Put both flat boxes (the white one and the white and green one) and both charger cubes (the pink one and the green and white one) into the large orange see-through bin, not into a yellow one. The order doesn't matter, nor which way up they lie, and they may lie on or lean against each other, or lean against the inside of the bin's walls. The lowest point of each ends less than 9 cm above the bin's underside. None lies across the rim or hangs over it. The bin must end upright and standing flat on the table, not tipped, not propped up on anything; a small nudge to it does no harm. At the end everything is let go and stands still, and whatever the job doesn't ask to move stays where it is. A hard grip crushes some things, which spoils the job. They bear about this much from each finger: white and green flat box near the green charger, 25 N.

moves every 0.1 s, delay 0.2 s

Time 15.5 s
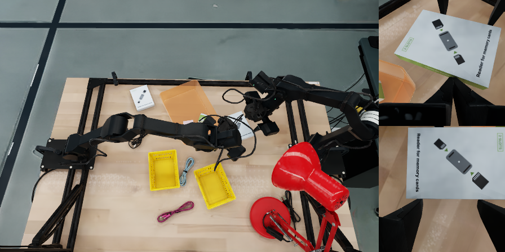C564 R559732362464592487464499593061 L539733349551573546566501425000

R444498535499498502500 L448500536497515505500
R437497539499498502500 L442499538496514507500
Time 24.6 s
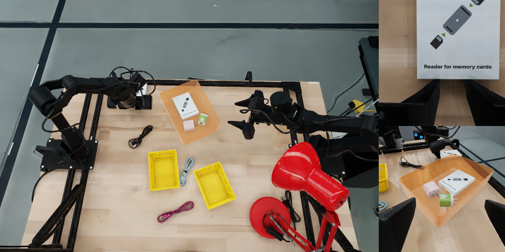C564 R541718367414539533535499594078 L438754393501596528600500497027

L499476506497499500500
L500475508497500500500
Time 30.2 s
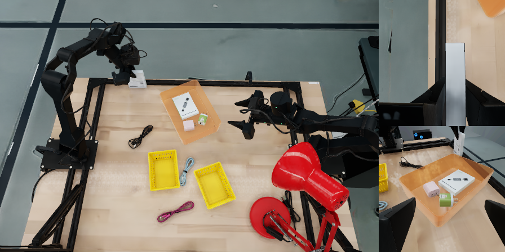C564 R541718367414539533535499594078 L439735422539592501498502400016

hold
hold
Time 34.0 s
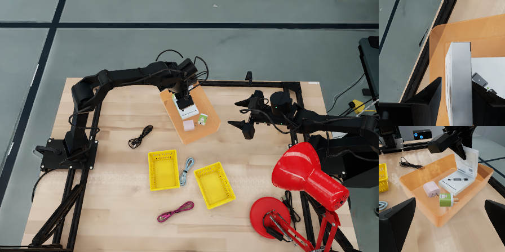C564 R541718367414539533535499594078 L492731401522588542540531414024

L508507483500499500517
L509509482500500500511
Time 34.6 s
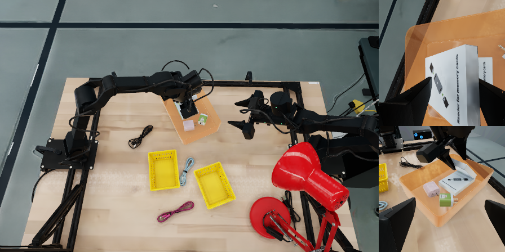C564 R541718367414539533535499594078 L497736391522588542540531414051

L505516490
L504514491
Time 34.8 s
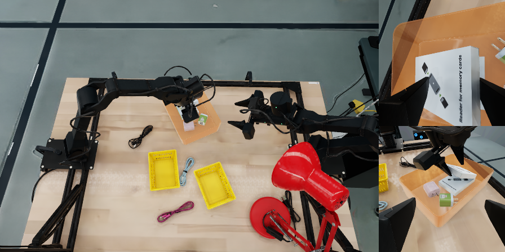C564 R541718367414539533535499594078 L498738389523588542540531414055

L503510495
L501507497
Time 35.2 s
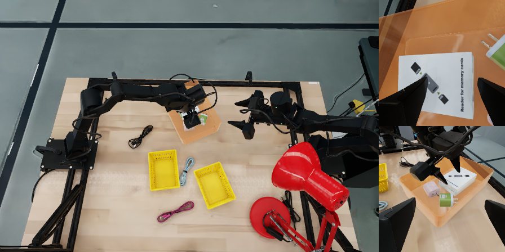C564 R541718367414539533535499594078 L499743386522588542540531414057

L503500494
hold
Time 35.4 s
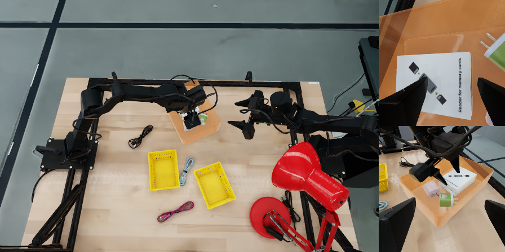C564 R541718367414539533535499594078 L500744385522588542540531414057

hold
hold
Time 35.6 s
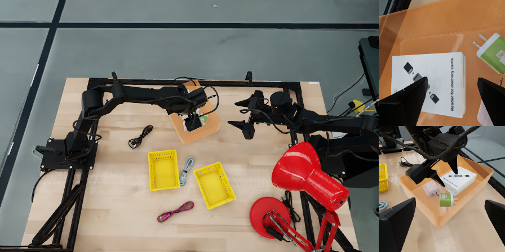C564 R541718367414539533535499594078 L501744384522588542540531414057

hold
hold
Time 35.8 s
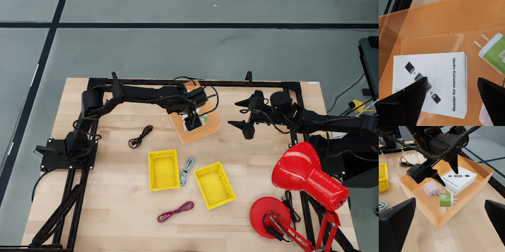C564 R541718367414539533535499594078 L500744384522588542541531414057

L500498500
L500494500
L499481499
L497468499499500499500
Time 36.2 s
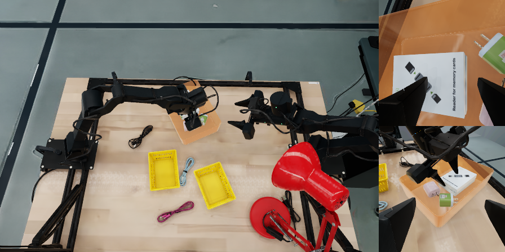C564 R541718367414539533535499594078 L500743384522588542541531414057

L491458495493501495510
L484456490487501492510
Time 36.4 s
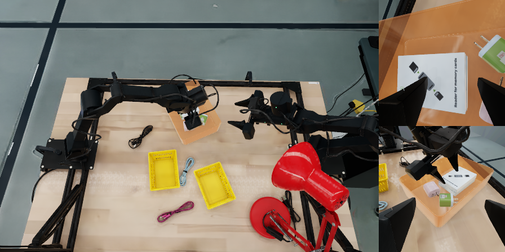C564 R541718367414539533535499594078 L500739384522588542541531414057

L480465487484501490517
L479476486483501489512
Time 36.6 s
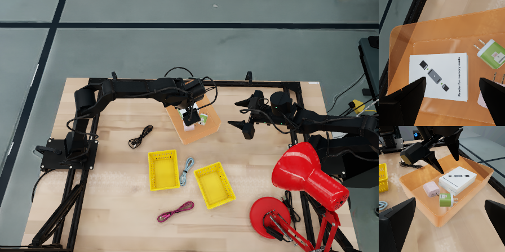C564 R541718367414539533535499594078 L498730383525589537541525412063

L484489491487501493509
L491495495492500496500
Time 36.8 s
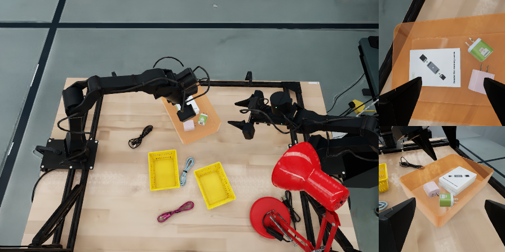C564 R541718367414539533535499594078 L494723380532591527542512410073

L497499497498500498500
L499501498
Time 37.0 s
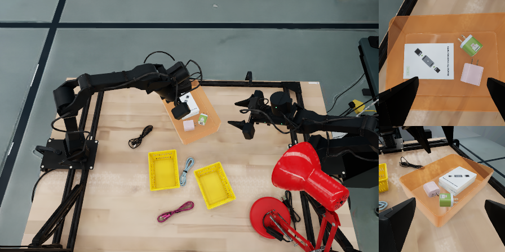C564 R541718367414539533535499594078 L491721379536591519542502409078

hold
hold
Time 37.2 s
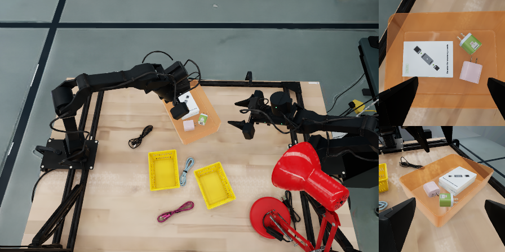C564 R541718367414539533535499594078 L490721379537591518543501410079

hold
hold
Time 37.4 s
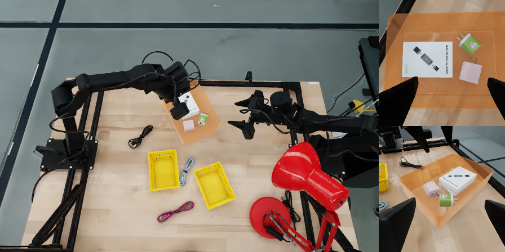C564 R541718367414539533535499594078 L491721378537591518543501410079

hold
hold
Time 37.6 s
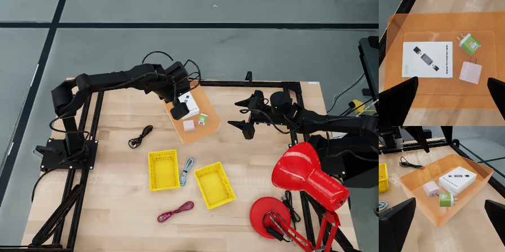C564 R541718367414539533535499594078 L491721378537591518543501410079

hold
hold
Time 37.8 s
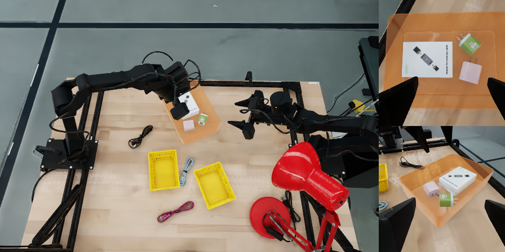C564 R541718367414539533535499594078 L491721378537591518543501410079

hold
hold
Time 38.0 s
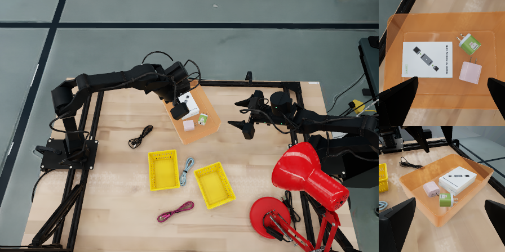C564 R541718367414539533535499594078 L491721378537591518543501410079

hold
hold
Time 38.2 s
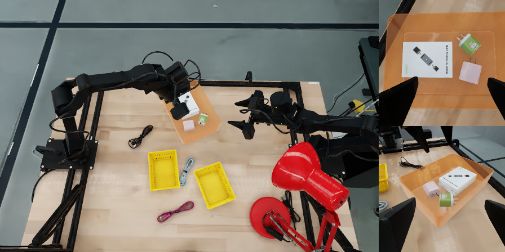C564 R541718367414539533535499594078 L491721378537591518543501410079

hold
hold
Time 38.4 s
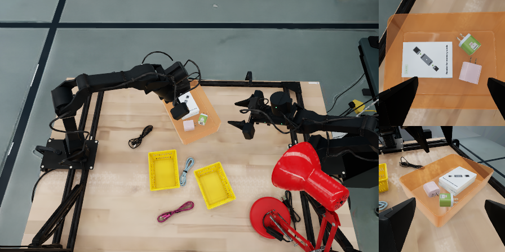C564 R541718367414539533535499594078 L491721378537591518543501410079

done
